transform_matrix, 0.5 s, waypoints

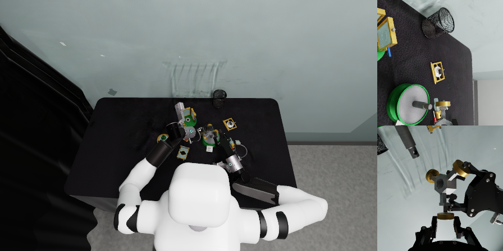R 459 -99 203, 86 47 19, -51 79 34, 27. L 494 -49 167, 44 -64 -64, 9 -67 73, 30. Camera -100 23 1249, 50 3 -87, 5 -100 0
right matrix: -0.013 -0.510 0.860 0.459 0.390 0.790 0.474 -0.099 -0.921 0.342 0.189 0.203; gripper: 0.027
left matrix: 0.894 0.089 0.440 0.494 0.379 -0.673 -0.635 -0.049 0.240 0.734 -0.635 0.167; gripper: 0.030

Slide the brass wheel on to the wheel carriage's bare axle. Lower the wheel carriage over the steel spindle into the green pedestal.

right matrix: -0.011 -0.510 0.860 0.461 0.390 0.790 0.474 -0.096 -0.921 0.341 0.190 0.199; gripper: 0.000
left matrix: 0.893 0.088 0.441 0.494 0.379 -0.674 -0.635 -0.049 0.241 0.734 -0.635 0.167; gripper: 0.000
